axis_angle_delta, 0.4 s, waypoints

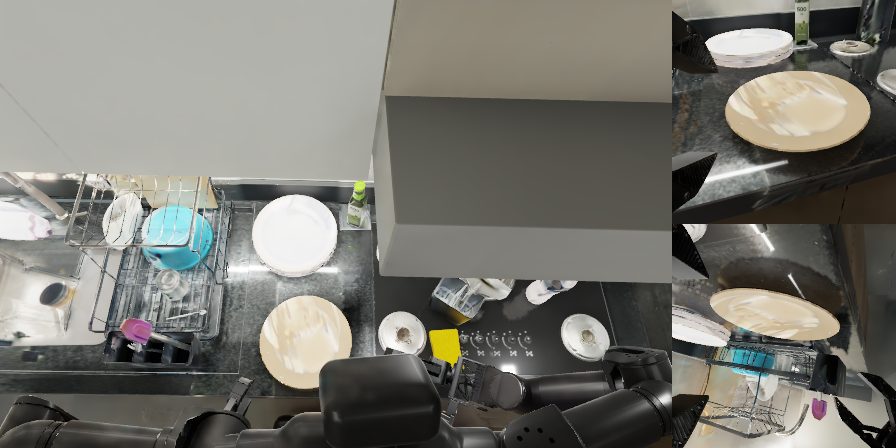R 229 -84 119, 38 89 -26, -6 30 95, 97. L 147 254 116, 75 -29 -59, -55 20 -81, 71. Camera 36 54 1279, 43 -1 -90, -1 -100 1

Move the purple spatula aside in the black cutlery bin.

right position: 5.9 -11.5 8.6; rotation: 0.02 -0.95 0.31 25.4; gripper: 9.8
left position: 6.4 12.3 8.1; rotation: 0.37 0.92 0.13 27.4; gripper: 7.2
